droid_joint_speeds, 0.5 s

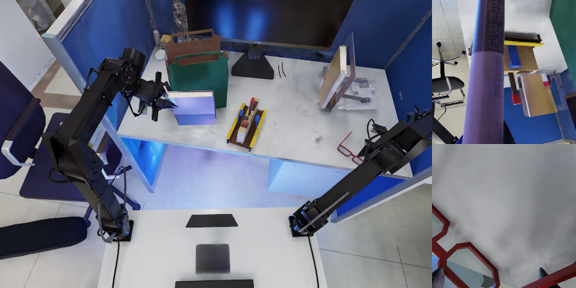R joints -58 132 111 -84 -13 -54, 241 -602 36, 3 34 -94, -9 -94 -34, 69. L joints -12 100 99 -66 40 -105, 357 109 231, 11 -71 -69, 98 -3 19, 19. Camera -164 0 858, 50 -2 -86, -3 -100 1

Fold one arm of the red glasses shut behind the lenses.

[0.03, -0.08, -0.11, 0.04, -0.01, 0.03, 0.45, 0.00, 0.00, 0.00, 0.00, 0.00, 0.00, 1.00]
